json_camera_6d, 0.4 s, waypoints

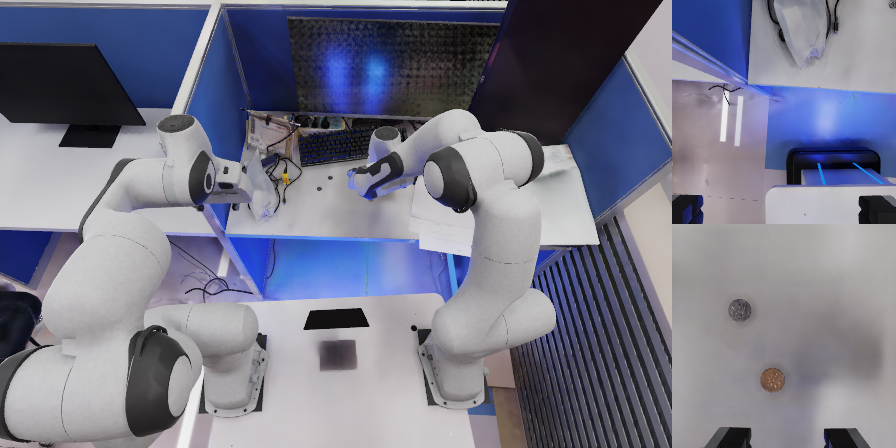R 140 -114 1262, -1 51 86, 100 -2 2, 35. L -305 -45 932, 1 53 85, 100 -2 1, 78. Camera 1115, -1 -49 -87
{"right": {"position": [0.140, -0.114, 1.262], "rotation": [-0.026, -0.862, 0.506, 1.000, -0.019, 0.019], "gripper": 0.035}, "left": {"position": [-0.305, -0.045, 0.932], "rotation": [-0.023, -0.846, 0.533, 1.000, -0.023, 0.007], "gripper": 0.078}}

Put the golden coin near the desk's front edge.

{"right": {"position": [0.132, -0.114, 1.288], "rotation": [-0.026, -0.872, 0.489, 1.000, -0.028, 0.004], "gripper": 0.035}, "left": {"position": [-0.305, -0.045, 0.932], "rotation": [-0.023, -0.846, 0.533, 1.000, -0.023, 0.007], "gripper": 0.078}}
